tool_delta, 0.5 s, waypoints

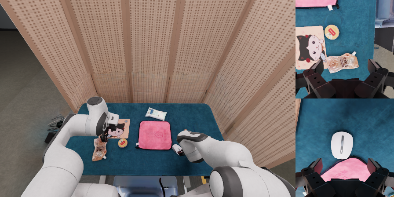R 288 999 419, -26 92 29, -73 1 -69, 85. L -234 793 422, 0 100 1, -3 1 -100, 85. Camera 1098, 2 73 68, 100 -2 0

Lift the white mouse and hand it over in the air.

R514492531503495509500
